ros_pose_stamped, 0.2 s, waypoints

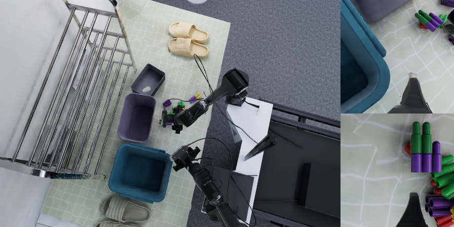R 284 -67 99, 23 -17 -96, 18 -96 21, 57. L 222 96 191, 48 -44 -76, -58 -81 10, 46. Camera 239 219 1309, 6 -25 -97, -97 -26 0
right_pose: {position: {x: 0.2842, y: -0.0669, z: 0.0989}, orientation: {x: 0.985, y: 0.101, z: 0.105, w: 0.095}}
right_gripper: {position: 0.0567}
left_pose: {position: {x: 0.2218, y: 0.0964, z: 0.1910}, orientation: {x: 0.899, y: -0.268, z: 0.312, w: 0.150}}
left_gripper: {position: 0.0460}

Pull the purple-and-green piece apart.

right_pose: {position: {x: 0.2889, y: -0.0553, z: 0.1067}, orientation: {x: 0.984, y: 0.089, z: 0.127, w: 0.092}}
right_gripper: {position: 0.0573}
left_pose: {position: {x: 0.2217, y: 0.0963, z: 0.1909}, orientation: {x: 0.899, y: -0.269, z: 0.312, w: 0.150}}
left_gripper: {position: 0.0445}
